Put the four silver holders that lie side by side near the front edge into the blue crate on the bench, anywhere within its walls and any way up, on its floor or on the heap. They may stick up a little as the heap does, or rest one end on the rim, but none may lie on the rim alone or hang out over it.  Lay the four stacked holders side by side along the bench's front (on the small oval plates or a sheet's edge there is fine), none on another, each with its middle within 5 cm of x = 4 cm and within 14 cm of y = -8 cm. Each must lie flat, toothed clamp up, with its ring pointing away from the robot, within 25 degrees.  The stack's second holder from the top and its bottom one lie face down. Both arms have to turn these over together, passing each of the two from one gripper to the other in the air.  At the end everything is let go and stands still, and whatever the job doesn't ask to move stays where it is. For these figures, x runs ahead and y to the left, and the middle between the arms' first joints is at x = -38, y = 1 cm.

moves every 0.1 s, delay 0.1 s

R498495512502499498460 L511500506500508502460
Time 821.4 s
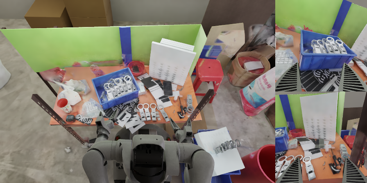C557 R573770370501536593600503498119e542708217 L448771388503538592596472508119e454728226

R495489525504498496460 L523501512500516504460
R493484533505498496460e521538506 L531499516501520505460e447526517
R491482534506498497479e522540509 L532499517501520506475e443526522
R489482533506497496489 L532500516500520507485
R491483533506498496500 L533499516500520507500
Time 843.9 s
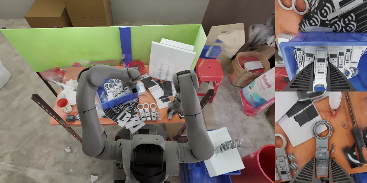C557 R567807396488599501597512480041e563647362 L474776441476590536409493458041e454641363

L499500502
hold
hold
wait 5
R500487500 L499490500
R500472500 L499480500
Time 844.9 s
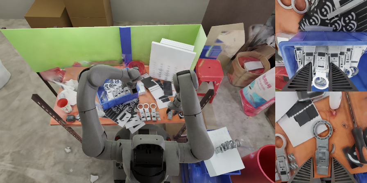C557 R567806396488599501597512480049e563645361 L473775442475590537410492458049e454640362

R500464501499505500500 L501477500
R501463503499509500500 L502478499
R503464507499514500500 L507483496499501498500
R503466509499518500500 L513487493498502498500
R505474509498519500500e514487490 L516492489497503498500
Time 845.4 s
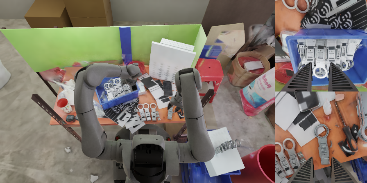C557 R567789398488599501591511461049e563637355 L475766441477590537409493459049e453636359

R507481508498518500500e516491493 L517495489497503498500
R506485509499519501500 L518497488497503499500
R508488509498519500500 L518499488497503499500
R509491508498518500500 L518500488497504498500e497500500
R509493507498518500500e511497497 L518500487497504498500e496500500
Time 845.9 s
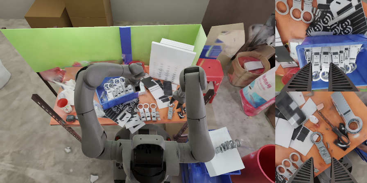C557 R571782403489599502572510432049e567634353 L483764436481592534407493465049e454634358

R510495506498519499500e513496497 L517501487497503499500
R508494510499519500500 L517501488497503499500
R507495508499519500500 L518502487497503498500
R512495508499519499500 L518502488497503498500
R513496507498519499500 L519502487497504498500
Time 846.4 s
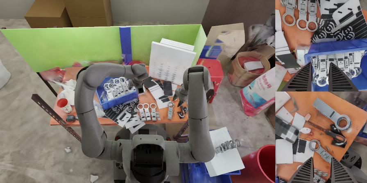C557 R575780407490599503544507411049e570633352 L491764430484594531405493471049e454634358

R513496508498519499500e510499498 L518502487497504498500
R513497509498519499500e511500499 L518502487497504498500
R507497510499518500500 L519503486497504498500
R502498510499517500500 L520504486497503498500
R503499509499518500500 L520504486497503499500
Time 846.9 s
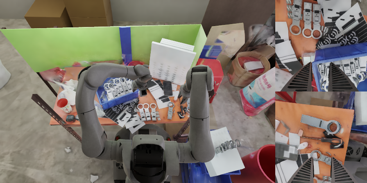C557 R583778411493600503510503401049e573633352 L499765425488595528403495477049e456634358

R503500508498518500500 L519504487497504499500
R503501507498517500500 L518504488497504498500
R503501508498517500500 L518505488497503498500
R504501508498518500500 L518505488497503498500
R504502508498518500500 L518506488497503498500
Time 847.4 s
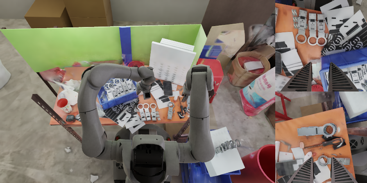C557 R588777415495600502478501402049e573635353 L506767419491596525402495482049e458635358

R503503507498518500500 L519506488497503498500
R503503506498518500500 L519507489497503498500
R503503506498518500500 L518508489497503498500
R503503506498518500500 L518510488497503498500
R504504506498518500500 L518510488497503498500
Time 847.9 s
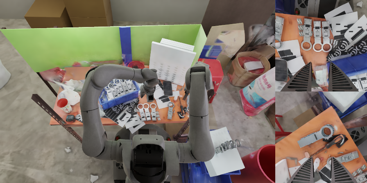C557 R593778419497600501443499418049e574639356 L515771414494597521401496488049e462638360

R506504505497518500500 L517511489498503498500
R508505504497518500500 L516512490498503498500
R511505504498518499500 L514513491498503499500
R514505503497519498500 L514514492498503499500
R514506502497519498500e511517509 L514515493498502499500
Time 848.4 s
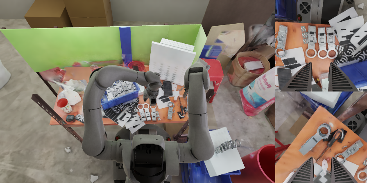C557 R597779422497600498419496441049e575646361 L521778409496598518400497493049e465642362

R513507501497519499500e514518509 L513516493498502499500
R506510501497519500500 L512516494499502498500e501513508
R505512499496519500500 L511516494499502498500e500513509
R511514496496519499500 L510517493
R514515494496519498500 L511517495499502499500
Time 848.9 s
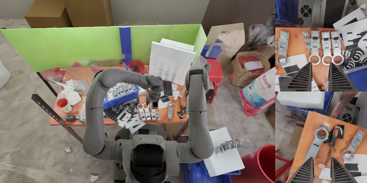C557 R602783423496600493404495473049e580655365 L525786405498599516400498496049e468647365

R510510495497511499500 L508509498
R510509496497509499500e512518504 L506509497
R510509496497512499500 L507510497499501499500
R505511496497512500500 L506510498
R501508497498506500500 L504506499
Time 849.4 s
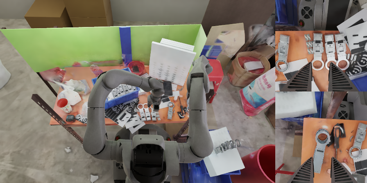C557 R606788421496599489400495495049e584664368 L528791403499599515400499499049e470651367

R504506497499505499500 L504505499
R506505498499506499500 L504505501500500499500
R508504498498506499500e510514501 L504505501
R506505497498505500500 L504504500
R501506497499505501500 L504504500499501499500
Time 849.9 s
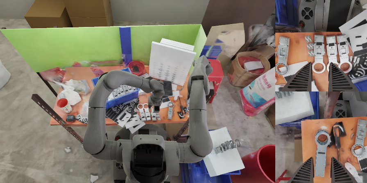C557 R609790420496599487400497504049e587670369 L529794403499599514400499499049e471653367

R498506498499505501500 L504504501
R500505499499505500500 L503504499
R500504499 L503502499
R503502499 L502501500
R504500499
